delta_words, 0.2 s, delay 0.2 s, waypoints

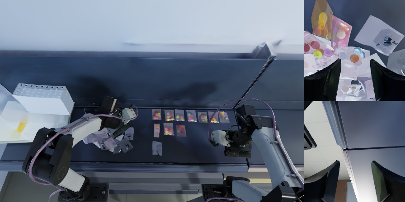R 394 783 247, 0 100 -1, 10 1 100, 57. L -154 871 375, 35 89 28, 50 7 -86, 53. Camera 898, 2 85 53, 100 -2 0

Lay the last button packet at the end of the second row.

R up 1 tipaway 0 close 1 L up 4 near 1 tipnear 1 close 3
